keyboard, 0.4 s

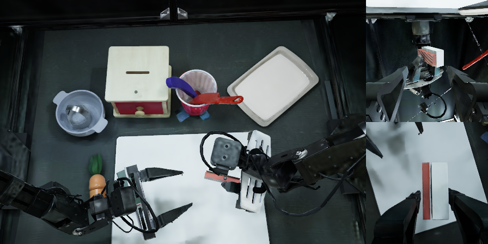R 91 730 160, -52 84 13, 24 -1 97, 32. L -3 743 129, 96 3 28, -28 -2 96, 61. Camera 866, 0 94 35, 100 0 0

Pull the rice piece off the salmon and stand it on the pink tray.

R> d4 w2 q2 j1 x11 L> d12 w3
